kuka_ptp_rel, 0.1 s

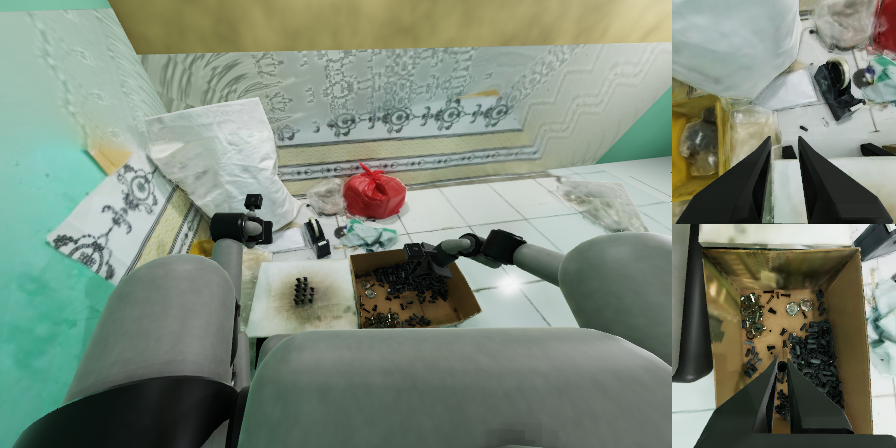R joints -2 73 -24 -127 -2 15 -59, 394 -181 169, -2 47 -88, 100 7 1, 11. L joints 12 17 12 -132 13 80 -5, 515 285 218, 62 2 -79, 2 -100 -1, 30. Torso joints 13. Base. Camera 65 59 732, 69 -1 -72, -1 -100 0

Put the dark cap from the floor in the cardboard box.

R: PTP_REL {A1 0.39, A2 -1.50, A3 0.00, A4 3.88, A5 -2.64, A6 -6.20, A7 -2.22}
R: GRIP(0.0)
L: GRIP(29.3)
